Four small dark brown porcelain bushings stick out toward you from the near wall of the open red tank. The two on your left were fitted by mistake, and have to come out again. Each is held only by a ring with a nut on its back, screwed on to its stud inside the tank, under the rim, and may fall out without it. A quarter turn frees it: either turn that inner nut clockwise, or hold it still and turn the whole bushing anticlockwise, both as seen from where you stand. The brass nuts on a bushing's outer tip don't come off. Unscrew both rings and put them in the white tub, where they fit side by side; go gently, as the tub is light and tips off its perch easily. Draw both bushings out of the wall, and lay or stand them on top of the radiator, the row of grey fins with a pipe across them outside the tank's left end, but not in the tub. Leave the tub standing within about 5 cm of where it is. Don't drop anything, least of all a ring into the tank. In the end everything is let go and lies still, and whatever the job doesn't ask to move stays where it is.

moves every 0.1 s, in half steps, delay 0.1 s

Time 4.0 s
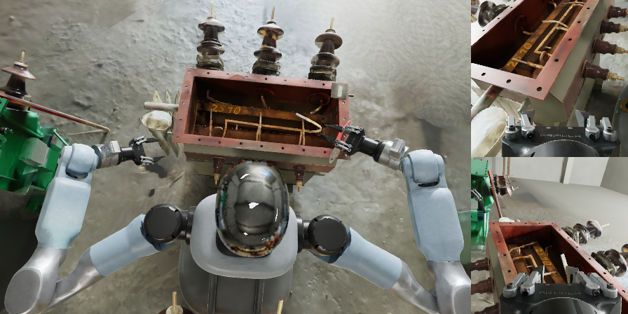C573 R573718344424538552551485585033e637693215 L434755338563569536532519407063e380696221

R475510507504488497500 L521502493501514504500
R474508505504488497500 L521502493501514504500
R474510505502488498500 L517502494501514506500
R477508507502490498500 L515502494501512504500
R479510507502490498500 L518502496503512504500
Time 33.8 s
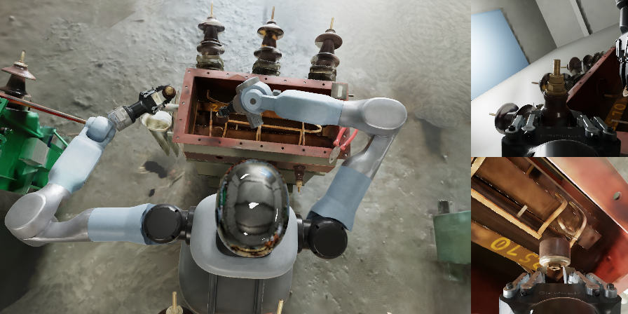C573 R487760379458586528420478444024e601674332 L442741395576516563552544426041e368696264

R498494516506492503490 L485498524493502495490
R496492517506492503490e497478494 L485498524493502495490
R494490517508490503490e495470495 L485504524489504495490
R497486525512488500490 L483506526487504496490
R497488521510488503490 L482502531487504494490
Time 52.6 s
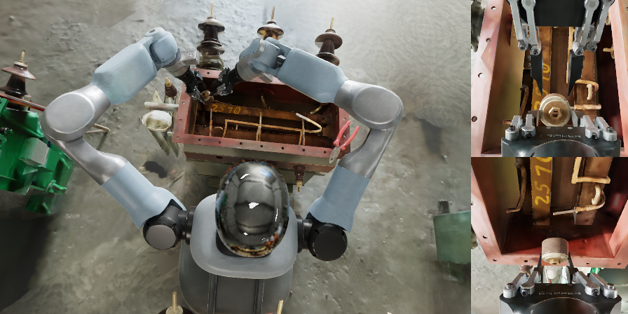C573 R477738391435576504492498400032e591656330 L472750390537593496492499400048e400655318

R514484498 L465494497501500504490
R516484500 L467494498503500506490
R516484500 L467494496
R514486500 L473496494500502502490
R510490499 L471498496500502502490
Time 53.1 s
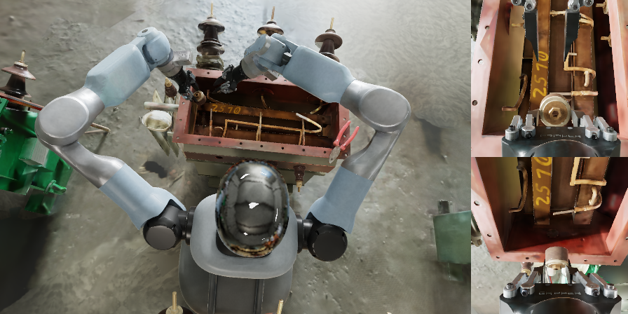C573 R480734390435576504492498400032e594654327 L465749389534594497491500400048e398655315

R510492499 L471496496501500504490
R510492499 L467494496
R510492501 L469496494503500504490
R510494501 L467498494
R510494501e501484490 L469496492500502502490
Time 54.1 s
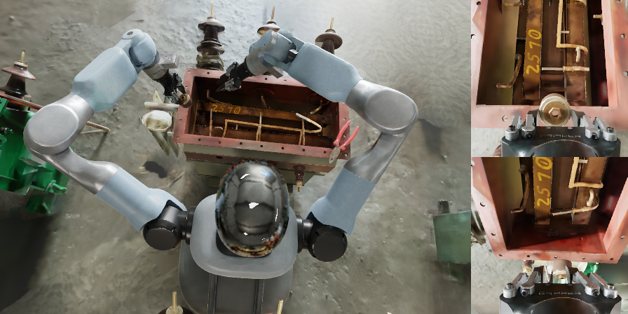C573 R484729390435576504492499400032e595651324 L451749386529596497490500401048e394653309

R506498499 L469498494
R506498501 L469498494502500502490
R508498501 L467500492503500504490
R508496501 L469500492e496490484
R508496501 L477498493e500488488
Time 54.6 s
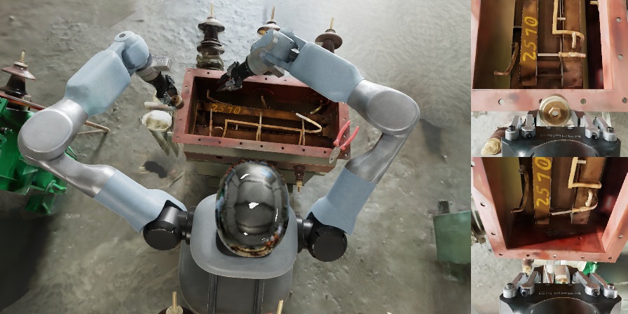C573 R485728390435576504492498400032e596650324 L444750384527596497489500401048e391653306

R506498501 L473498496501500504490
R504500501 L473500494
R504502501e495488495 L471500492
R504500501e495488493 L469502492500500502490
R504500499 L469502494
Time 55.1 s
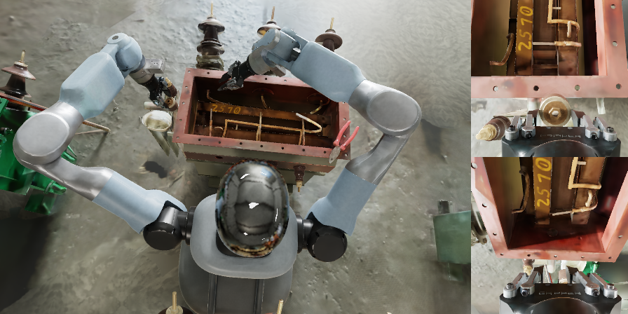C573 R486728390435576504492499400032e596650323 L437750383524597497488500401048e390652303

R504500499 L471500492501502504490e500488488
R504500499 L469502492e502486488
R502498500 L475500495
L475502495501500504490
L471502496
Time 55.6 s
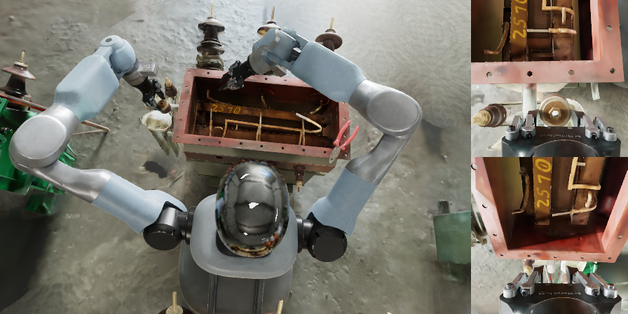C573 R486727390435576504492498400032e596649323 L431751381522598497487500401048e390651300

L471504492
L469506492500500502490
L469504492501500504490e502488488
L471504492e504484487
L471502494503500504490
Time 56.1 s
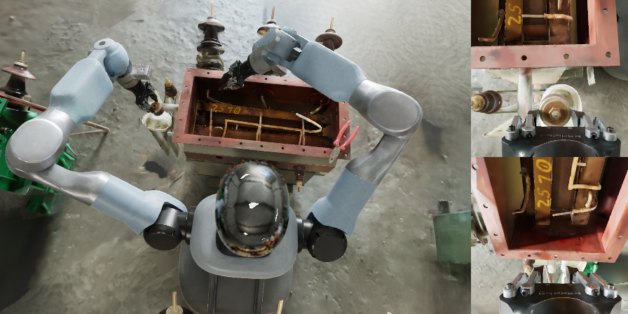C573 R486727390435576504492499400032e596649323 L423753379519598497487499401048e388651298

L479502497
L483504496500502502490
L481508494
L479508495501500504490
L479508495e507486495
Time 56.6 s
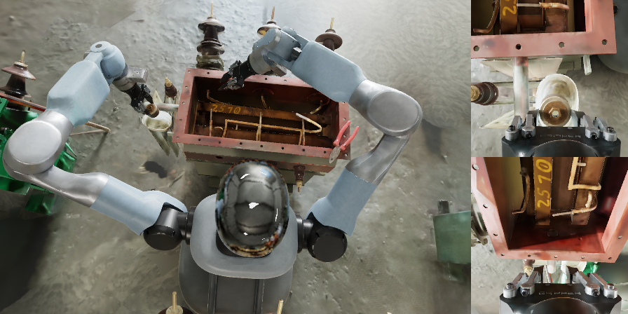C573 R486727390435576504492499400032e596649323 L419754378517599497486499401048e388650296

L483504496e509484495
L481504496501500504490
L486504498
L488502498
L488502498
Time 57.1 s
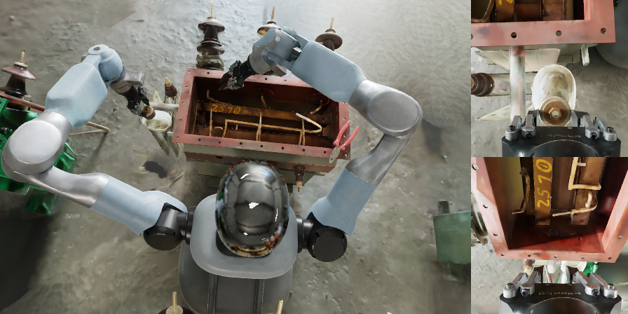C573 R486727390435576504492499400032e596649323 L415756377515599497486499401048e389648296

L490502499500502502490
L494504501e508490501
L498506500
L498508498
L498510498
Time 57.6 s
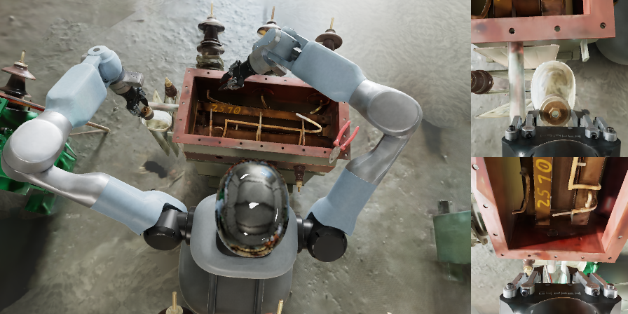C573 R486727390435576504492499400032e596649323 L414757377514599498485500401048e390648296

L498512500
L498512498
L498510498
L498510498
L498512498
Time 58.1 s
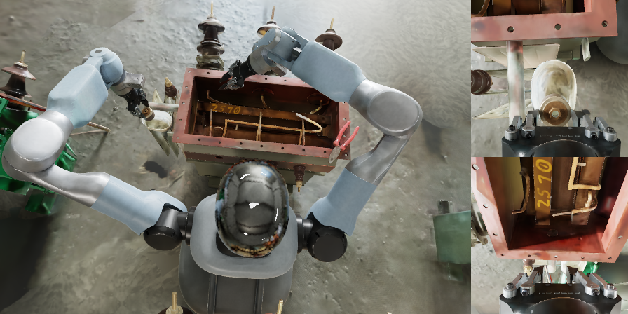C573 R486727390435576504492499400032e596649323 L414759377514599498485500401048e390648296

L498510498
L498506498
hold
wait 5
L500512500
L500524502
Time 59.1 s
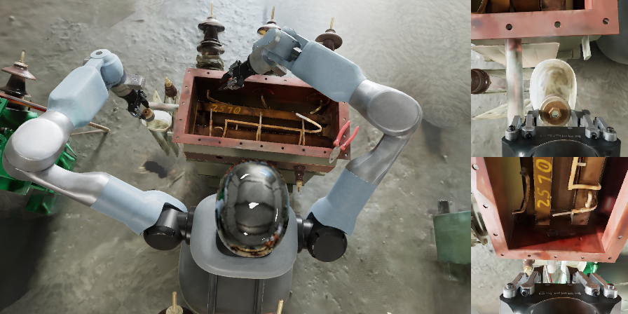C573 R486727390435576504492499400032e596649323 L413761377514599498485500401048e389649297

L500528500
L500522500
L502518500
L502518500
L502518500
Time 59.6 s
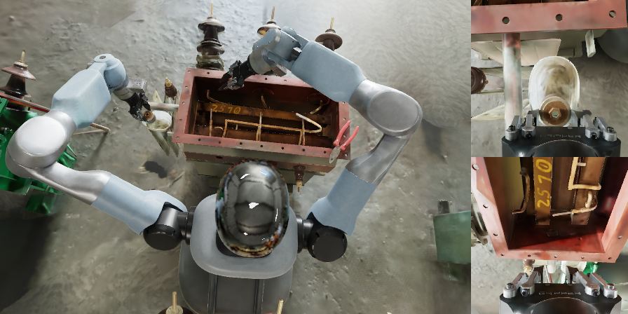C573 R486727390435576504492499400032e596649323 L413767377514599498485500401048e389651299

L500516500
L500514502
L502514502
L502508502e494508499
L500506500e494508497
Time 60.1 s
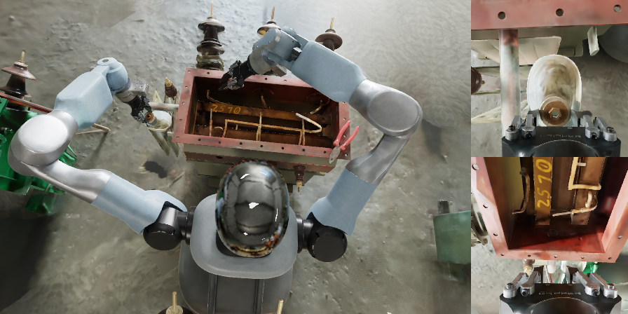C573 R486727390435576504492499400032e596649323 L413771377514599497485499401048e389652300

L500508500
L500510500
L500508500
L500508502
L502508502
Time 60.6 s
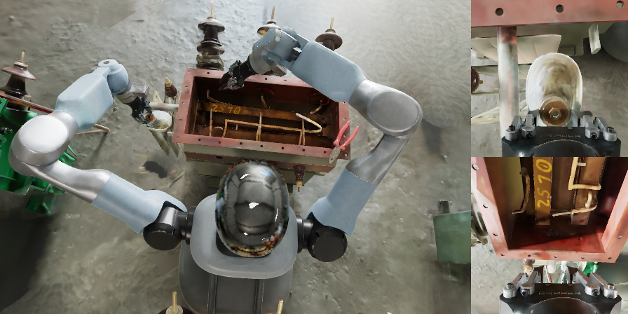C573 R486727390435576504492499400032e596649323 L413773376514599497485499401048e388653301

L500510502
L500506502
L500506502
L500506502
L500508502
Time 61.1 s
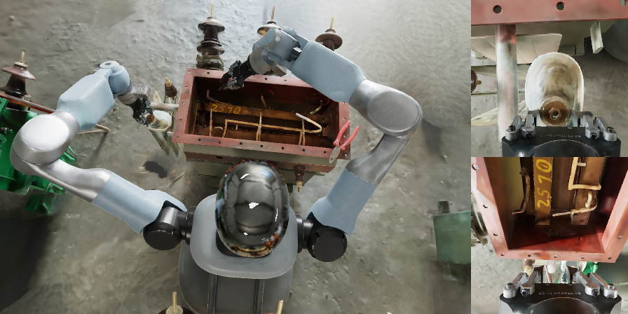C573 R486727390435576504492499400032e596649323 L413775376514599497485499401048e388654302

L500504502
L500502502
L498502502
hold
hold
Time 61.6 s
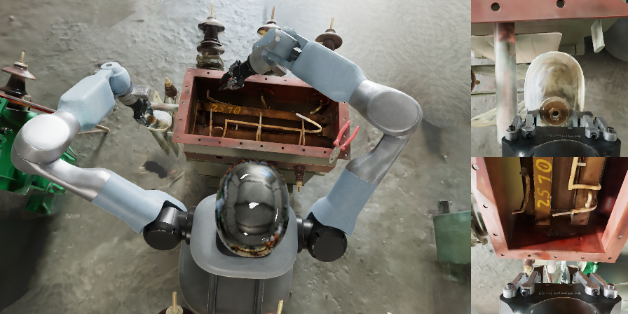C573 R486727390435576504492499400032e596649322 L413776376514599497485499401048e388655302

hold
hold
R502512498498508500500 L500500502502500498514
R501524496496516501500 L500500502502500498506
R503532490494518499500
R502534486494518499500
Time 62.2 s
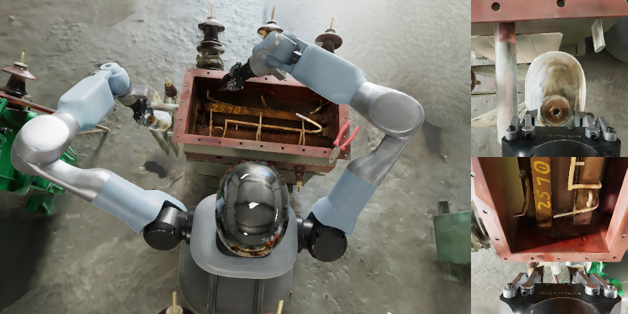C573 R487730390436576508484497401032e597649322 L413777377515599498485500401053e388655302

R502532486494518499500e501490492 L500496500
R502530486494518499500e495484493 L500492500
R505532489496518497500 L500492500
R505530489494516497500 L500492500
R506530487492516497500 L500488498
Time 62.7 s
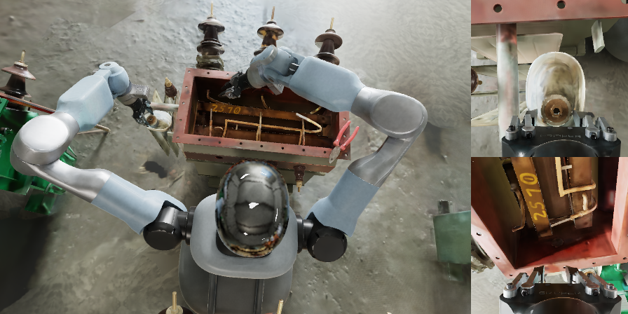C573 R487737387438577515468493406032e598647321 L413775377515599498485500401053e388655301

R507532491494520497500e489484495 L500480500
R506534487494520497500e483480494 L502478500
R506528487494516497500 L502480500
R507524491494514497500 L502476500
R507524491494514497500 L502472500
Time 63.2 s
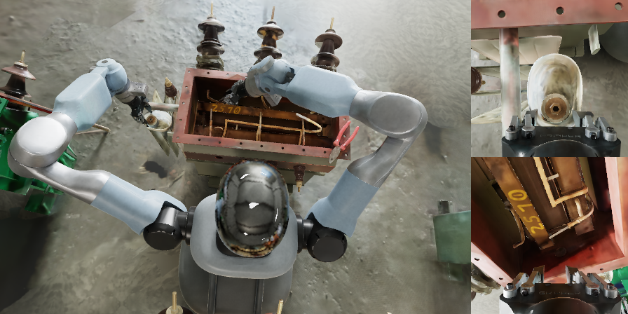C573 R488744385442579520452488413032e596645320 L413771377515599498485500401053e388653299

R505524489494514497500e481484496 L502468500
R506524487494514497500e479482497 L500470500
R507520491496512497500 L500474500
R507520491496514497500 L508476497500506502500
R507522491493516495500 L513474492501512504500
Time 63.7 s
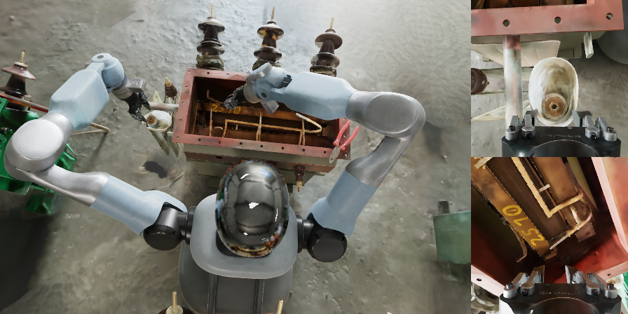C573 R489749383447582523441484421032e593643320 L413764376514599498484500401053e388651297

R506522487491516495500 L517474490499516506500
R507522489491516495500 L517474490499518504500
R505514491496510497500 L513484494500512502500
R505512491496508497500 L515488492500510502500
R507514493494512497500 L520488485501512504500
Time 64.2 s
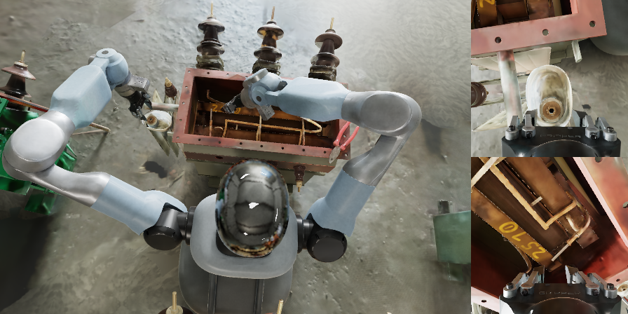C573 R490753381453585524431481430032e590642320 L416759375511599496474499404053e390648296

R509518491493514495500 L524482485501514504500
R509516489493514495500 L526482484501516504500
R507514489494510497500 L522486485501514504500
R507512491494510497500 L524488483500514502500
R507514493493512495500 L524490483498514502500e516478498
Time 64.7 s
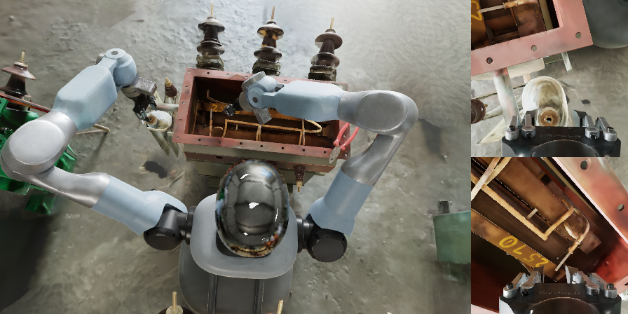C573 R492757378458588524423479439032e588641321 L421756371507600496463498407053e392644295

R507512491493512495500e499508508 L526490482499514504500e520476499
R507510491494510497500e505512507 L526492482501512504500
R504512487492510497500 L526492480500512502500
R503510490494508497500 L520492487500510502500
R503508492494508497500 L520494487500510502500
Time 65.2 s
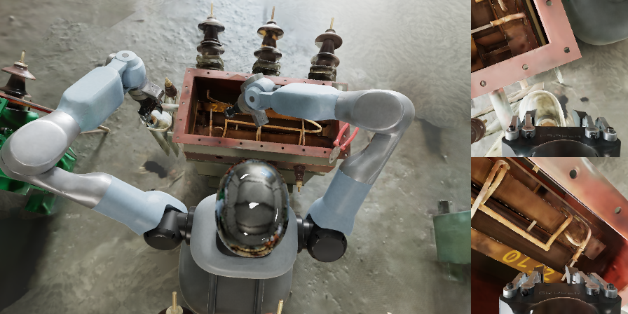C573 R494760376464590522417479449032e587642322 L427753368504600495453497412053e394641294

R507508493494508497500e505512507 L524494483500512502500
R509510495493508495500e507516509 L528494480500512502500e518480498
R503508492492510497500 L528494482500512502500e520478499
R503508492492510497500 L526496480498512502500
R505508491494508497500 L526496480498512502500
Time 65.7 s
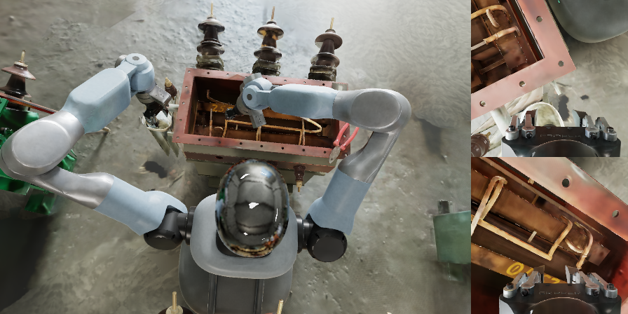C573 R496762374468593519412479458032e586644323 L432752364501600495445496416053e397637293

R503504496496506497500e507514507 L518496487500508502500
R505506495496506497500e509518509 L518496487500508502500
R501506492494506499500 L522498485500510502500
R505506491492508497500 L528496482500512502500
R507506493492508497500 L528498480500512502500
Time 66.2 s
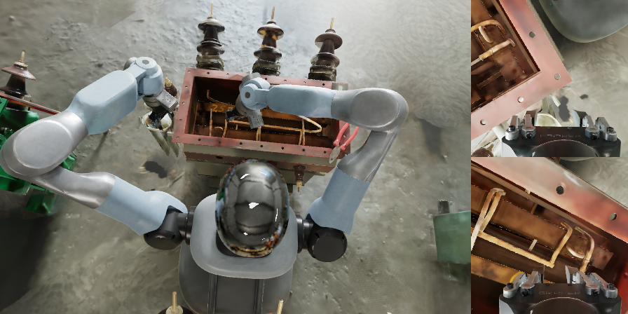C573 R497764371472595516409479464032e586645325 L437751361499600495439495421053e399635293

R509506495494508497500e505516509 L526498480500512502500
R511508494491508495500e510520511 L526498480500512502500
R501506492492506497500 L520496485500508500500
R501504496494506499500 L522498485500508500500
R505504491494506497500 L524498483500510502500
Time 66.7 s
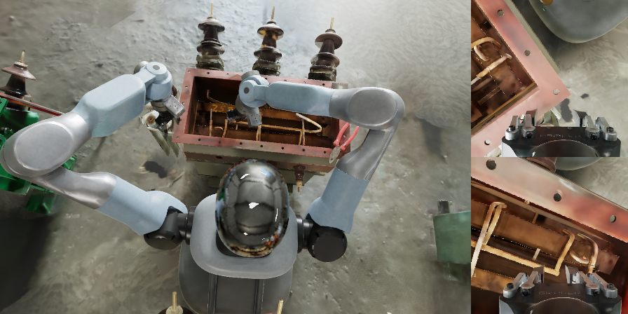C573 R499765370476597511406480472032e586647326 L443751357497600495433494426053e401633293

R509506493491506495500e508520511 L528500480500512502500
R509506493491506495500e510524513 L528500482500512502500
R503506494492508499500 L526500482500512502500
R505504491492508499500 L526500480500512502500
R507504495492506497500 L524500483500510500500
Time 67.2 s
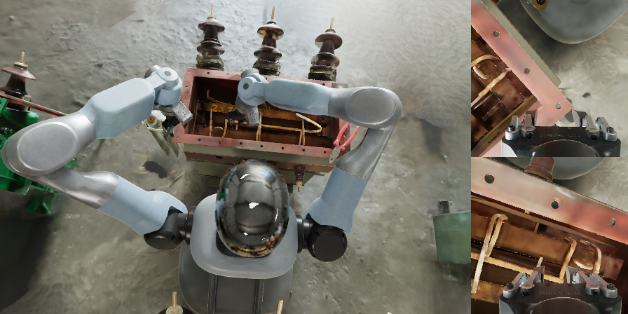C573 R501766367480598505404481479032e586650328 L449750353495600496426494433053e404632293

R509506495491506495500e508522511 L524500483502508500500
R509506495492506497500e512528513 L524502483502510502500
R505504491490506499500 L526502480500512502500
R507502493492506497500 L526502482500512502500
R507504495492506497500 L528504480500510500500
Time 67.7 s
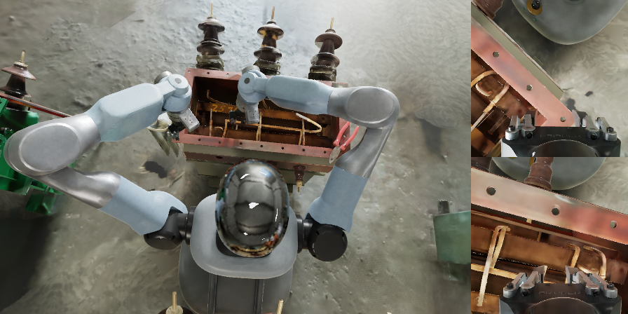C573 R503767365483598499403483486032e587653330 L455750349494600497421494439053e406630293

R511506492491506495500e512530513 L527504478500510500500
R511506494491506495500e516536514 L524504481500510500500
R503504492490506499500 L524504481500510502500
R505502495490504499500 L526506480500510502500
R509504495490504497500 L528508480500510500500e506502513
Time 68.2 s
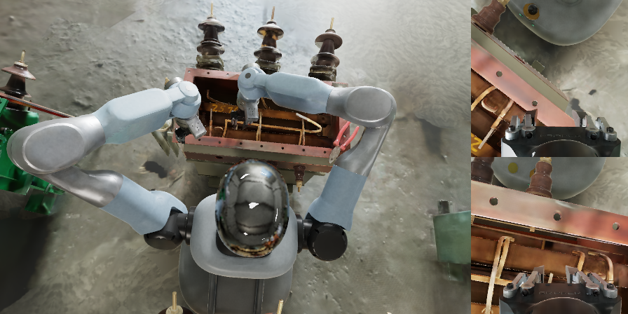C573 R505768363486599491401485492032e588658332 L461751346493600499416494446053e408628294

R511506494490506497500e510530511 L527508478498510500500e504504514
R511506494492506497500e515536510 L525508478498512500500
R507504493490506499500 L526506480500512502500
R505502493490504497500 L524506483500510502500
R509502495492504497500 L524508483500510500500
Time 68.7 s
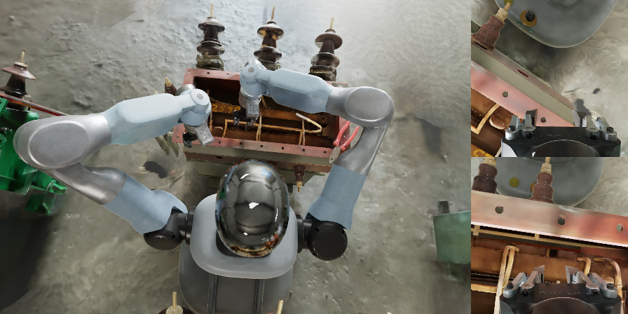C573 R508769361488598483401487498032e589663333 L468752342492600500411494454053e411628297

R511504494492504497500e509528507 L526510482500510500500
R515506494490504497500e511532509 L526510480500510500500
R507504493488506500500 L526510482500510500500
R509502495490504497500 L526510482500510500500
R512502496490504497500 L526510482500510502500
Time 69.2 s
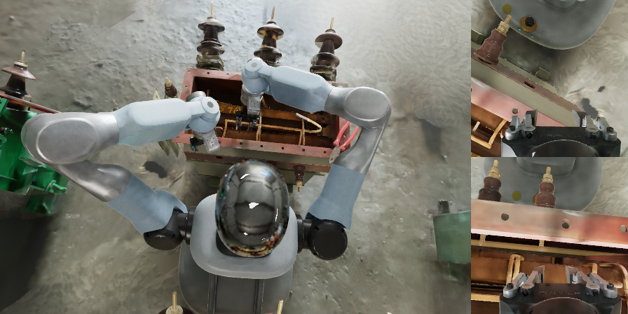C573 R510769359489596475401490503032e590666335 L474753339493600502408494461053e415626299

R511504494490504497500 L522510483500510502500
R514506496490504497500 L522512483500510500500e510504517
R513506494490504497500 L524514485500510500500e509506521
R514506496490504497500 L526514484500510500500
R513504494490504497500 L526514484500510500500
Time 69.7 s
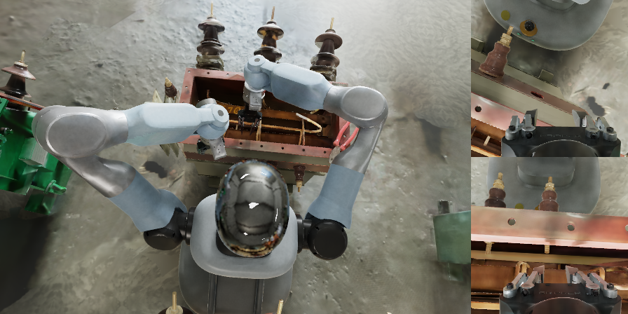C573 R513769358490594467401492507032e589668336 L480756336493600504405494469053e419626303

R513504494490504497500 L524514487500510500500
R513504494490504497500 L524514487502510500500
R514504496490502499500 L522514487502510500500
R508504499 L522514485500510500500
R504504501 L524516487500510500500
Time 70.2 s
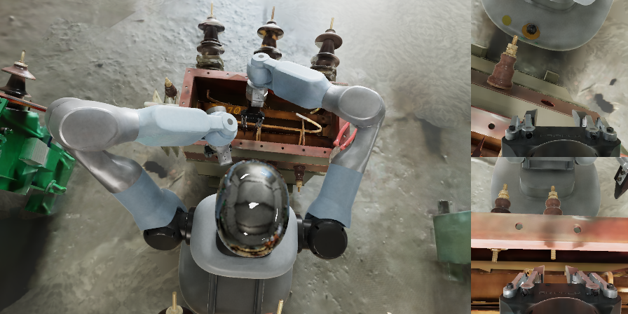C573 R516769356491591459401494510032e588670336 L487758333493600506403495477053e425626307

L525518489500510500500
L525518489500510502500
L525516489500510502500
L525516491502510500500e516514528
L525516493502508498500e508518531
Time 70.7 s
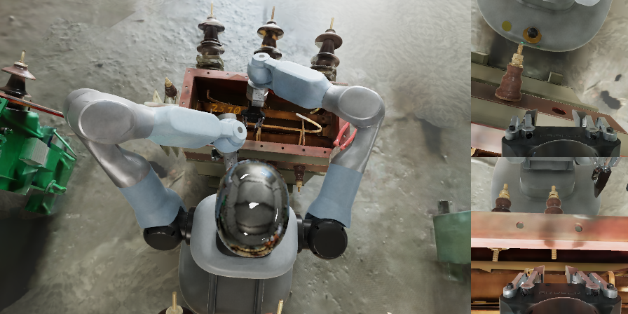C573 R516770356491591459401494510032e588670336 L493762332493599508401495485053e432626311

L524516487500508500500
L525516489500510500500
L525518491500510500500e516520532
L525518493502508500500e513526537
Re494492499 L527518490500508500500
